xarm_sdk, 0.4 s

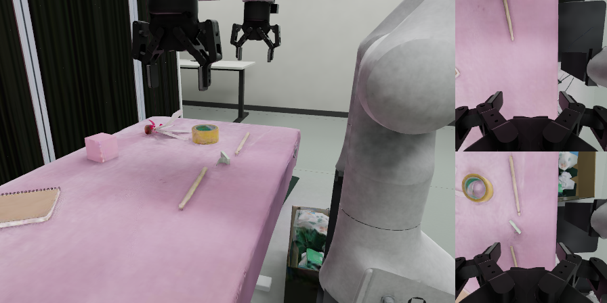R 340 -254 320, 2 2 -100, -100 1 -2, 85. L 327 246 315, -1 0 -100, -100 1 1, 85. Camera 65 721 399, 32 -88 -35, -94 -35 1
right.set_servo_cartesian([339.9, -254.1, 319.7, -178.9, 0.9, -90.3])
right.set_gripper_position(849)
left.set_servo_cartesian([327.0, 245.5, 315.2, 179.3, 0.0, -90.3])
left.set_gripper_position(850)

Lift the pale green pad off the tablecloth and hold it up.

right.set_servo_cartesian([354.1, -255.7, 298.3, -179.5, 2.7, -86.2])
right.set_gripper_position(550)
